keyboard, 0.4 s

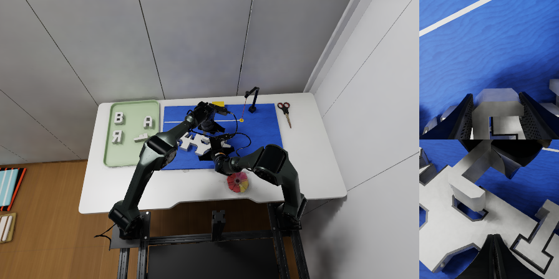R 16 1004 495, -21 68 70, 96 0 29, 0. L -4 987 582, 6 98 19, 93 1 -36, 38. Camera 1057, 0 88 47, 100 0 0

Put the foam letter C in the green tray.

L> a1 x20
